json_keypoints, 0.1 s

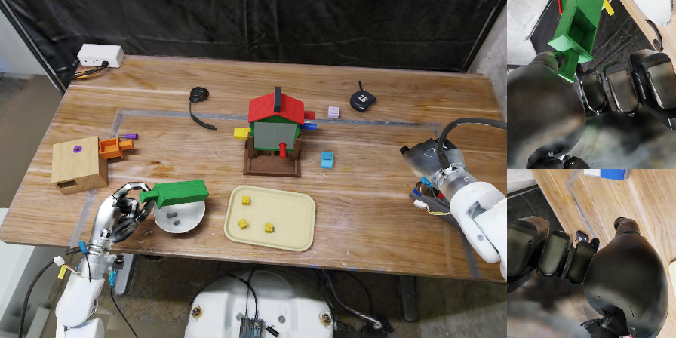R 438 -325 239, 28 -22 -93, -96 -15 -26, 35, tips 3 -135 244, 3 -180 244, 13 -139 144, 30 -147 140, 45 -146 122. L 391 273 171, 43 -90 13, 90 42 -4, 14, tips -36 147 235, -38 170 235, -17 145 149, 0 151 138, 18 158 128. Camera 38 19 900, 52 2 -86, 4 -100 0
{"right": {"points": [403.7, -298.2, 350.7, 464.1, -320.6, 245.8, 411.2, -328.7, 231.6], "thumb": [2.7, -134.9, 244.1], "index": [3.0, -179.7, 244.4], "middle": [12.8, -139.4, 143.8], "ring": [29.6, -146.9, 139.5], "little": [45.4, -145.9, 122.3]}, "left": {"points": [339.8, 380.2, 154.8, 406.2, 280.0, 170.2, 375.6, 265.6, 171.5], "thumb": [-36.0, 147.1, 234.8], "index": [-37.5, 170.0, 235.2], "middle": [-16.8, 145.1, 148.8], "ring": [-0.3, 151.4, 137.6], "little": [18.2, 157.9, 127.7]}}

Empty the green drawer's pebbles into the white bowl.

{"right": {"points": [403.9, -298.5, 350.8, 464.7, -320.7, 246.0, 411.2, -328.9, 231.6], "thumb": [2.9, -135.5, 243.9], "index": [3.2, -179.0, 244.2], "little": [45.3, -146.0, 122.2]}, "left": {"points": [339.4, 392.6, 177.9, 396.5, 286.7, 182.5, 377.7, 278.5, 181.4], "thumb": [-36.3, 146.6, 235.1], "little": [18.1, 158.0, 127.6]}}
